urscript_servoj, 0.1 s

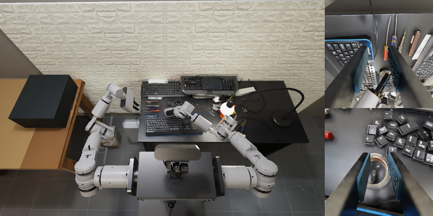R joints -37 103 33 -55 11 66 44, 587 -15 39, 61 14 -78, 23 -97 0, 22. L joints -141 -79 128 -80 -54 97 -131, 539 253 138, 7 -38 -92, 100 -1 8, 26. Camera -113 38 1283, 49 2 -87, 1 -100 -2
servoj([-0.6525, 1.7905, 0.5797, -0.9541, 0.1875, 1.1528, 0.7636]) # right
rq_move(197) # right
servoj([-2.4531, -1.3778, 2.2346, -1.3924, -0.9413, 1.6929, -2.2871]) # left
rq_move(185) # left

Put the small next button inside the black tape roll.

servoj([-0.6432, 1.7904, 0.5885, -0.9774, 0.1631, 1.2230, 0.8323]) # right
rq_move(186) # left
